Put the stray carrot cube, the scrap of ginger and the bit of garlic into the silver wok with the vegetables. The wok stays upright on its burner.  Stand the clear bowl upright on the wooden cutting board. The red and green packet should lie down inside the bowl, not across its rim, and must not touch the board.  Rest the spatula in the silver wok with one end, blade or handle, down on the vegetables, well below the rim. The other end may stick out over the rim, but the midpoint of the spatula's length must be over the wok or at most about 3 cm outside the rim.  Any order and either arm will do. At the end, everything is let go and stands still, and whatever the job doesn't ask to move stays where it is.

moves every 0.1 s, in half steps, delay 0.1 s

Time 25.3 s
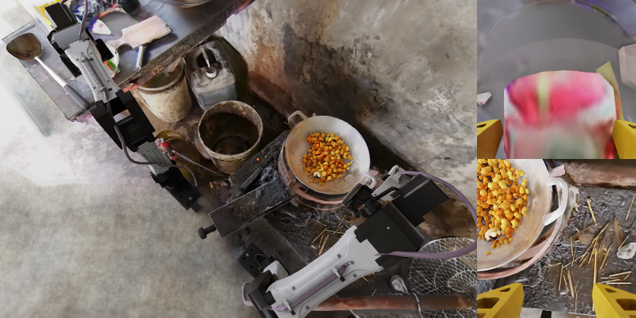C568 R581653285534589532575495434048 L378661408461580546576500565079

L504506499
L501508502
L498504501
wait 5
L502480496
L507458493
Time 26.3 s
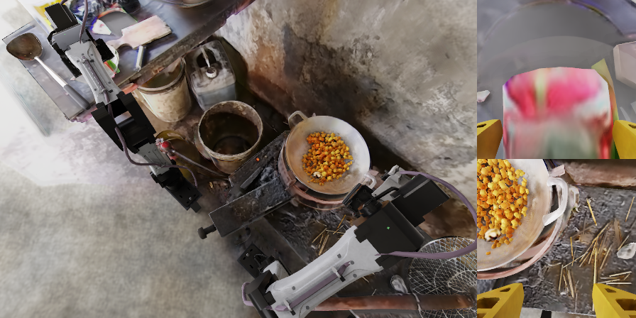C568 R581653285534589532575495434048 L379661408462580547577499564079

L519430482507484493493
L524410478517468486493
L532438472528438470481
L534466471539414458485
L543490464543398447478
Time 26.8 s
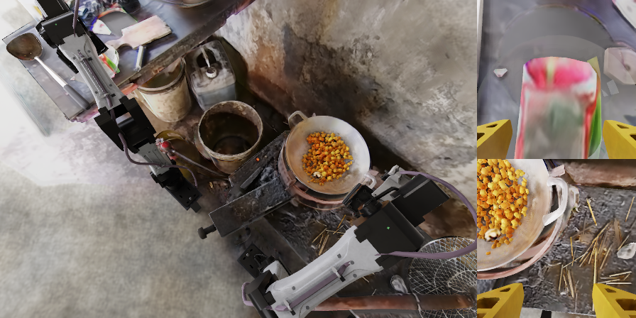C568 R581653285534589532575495434048 L382651402462581545564488576062

L549492455547390445484
L550496450547384442481
L549500451548382439488
L545502453544384442495
L545502456544388444500
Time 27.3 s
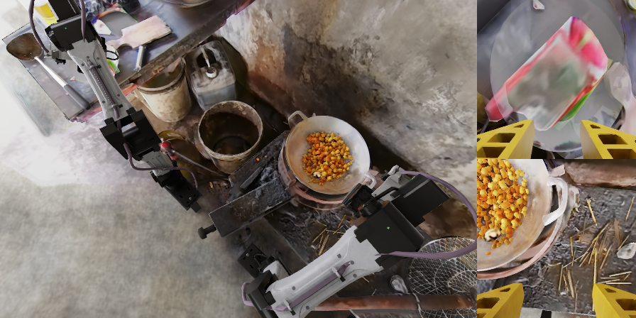C568 R581653285534589532575495434048 L391651391463583541496454589032

L534508469538404453500
L524516475531418461500
L509528489519444474500
L498536501511466485500
L496524505505482494500
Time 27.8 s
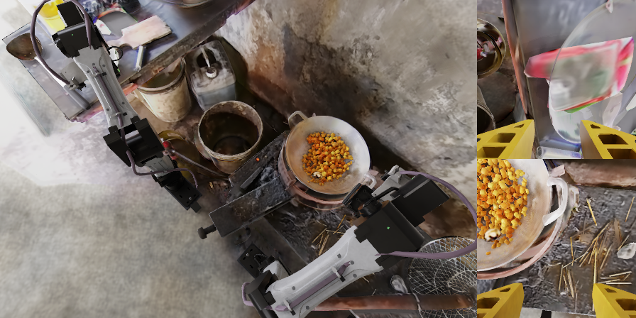C568 R581653285534589532575495434048 L397656385465585539443448563032

L500510500502490499500
L503498498503494500500
L502498496
L502498496
L502496496
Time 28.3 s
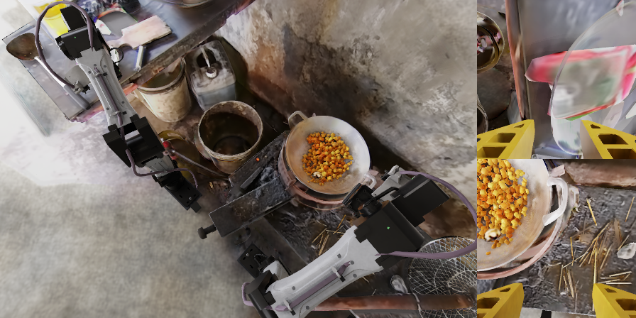C568 R581653285534589532575495434048 L396658385465585538439448559032

L502496496
L502498499
hold
hold
hold
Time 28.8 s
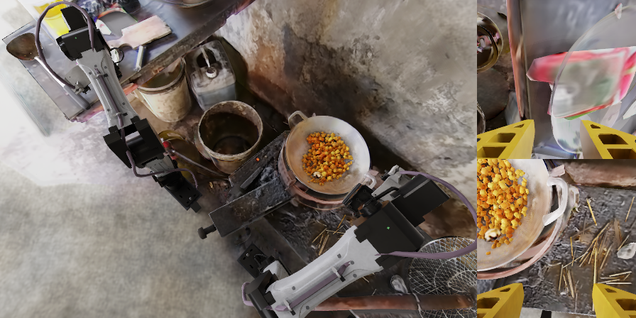C568 R581653285534589532575495434048 L397658385463585538438447558032

hold
hold
L499512506
L497524510
L494530512
L493528510
